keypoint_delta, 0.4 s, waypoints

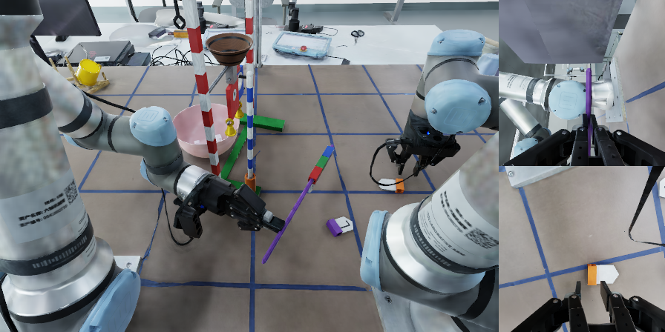R 391 506 453, 13 99 -4, -95 14 27, 32. L 45 445 263, 86 -1 -51, 0 100 0, 7. Camera 579, -1 73 68, 100 2 0

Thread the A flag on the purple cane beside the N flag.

R500547501504500497496501501 L500500500500493500500507500
